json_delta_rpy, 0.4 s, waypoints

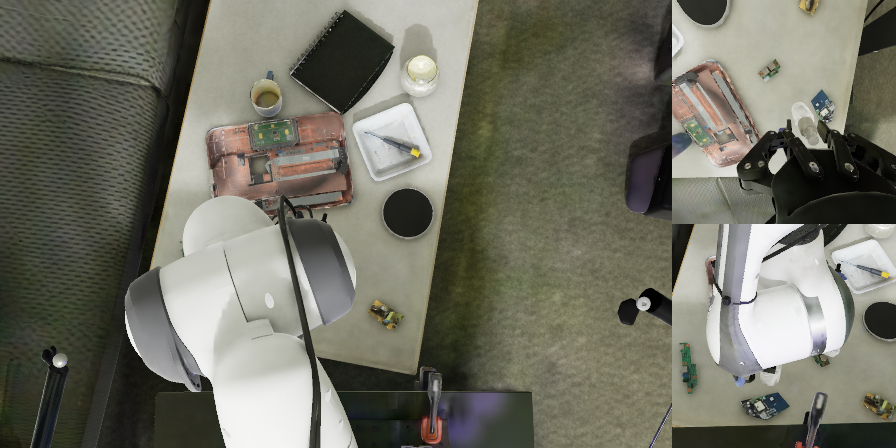R 372 142 100, 0 0 -100, -97 25 0, 50. Camera 265 20 1470, 15 0 -99, 0 -100 0

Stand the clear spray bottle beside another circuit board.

{"arm": {"position": {"x": -1.0, "y": 0.0, "z": 2.0}, "grip": 0.11}}
